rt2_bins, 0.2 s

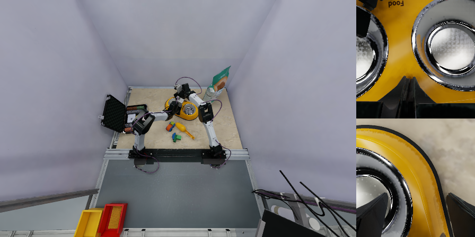R 568 -12 44, 49 56 -67, 76 -65 0, 70. L 419 -25 64, 73 -48 -49, -55 -84 0, 0. Camera -175 -3 959, 48 0 -88, 0 -100 0

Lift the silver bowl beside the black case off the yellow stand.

0 128 128 128 128 128 128 47 129 127 130 127 126 128 255
